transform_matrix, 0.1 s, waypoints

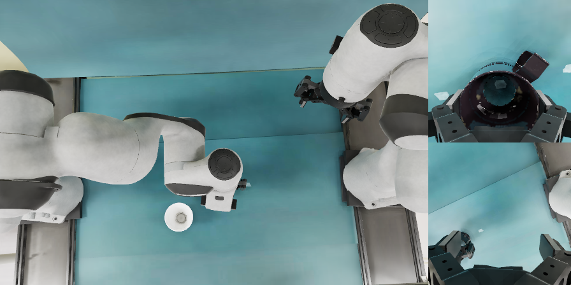R 100 -244 399, -2 -1 -100, -43 -90 2, 85. L -5 -23 57, 0 0 -100, 18 98 0, 71. Camera -157 6 1180, 24 -1 -97, -4 -100 0
right matrix: 0.903 -0.430 -0.023 0.100 -0.430 -0.903 -0.009 -0.244 -0.017 0.018 -1.000 0.399; gripper: 0.085
left matrix: -0.983 0.181 0.003 -0.005 0.181 0.983 0.002 -0.023 -0.002 0.003 -1.000 0.057; gripper: 0.071

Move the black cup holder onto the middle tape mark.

right matrix: 0.909 -0.417 -0.016 0.099 -0.417 -0.909 -0.012 -0.245 -0.010 0.017 -1.000 0.400
left matrix: -0.984 0.180 -0.001 -0.005 0.180 0.984 0.000 -0.025 0.001 0.000 -1.000 0.051; gripper: 0.085
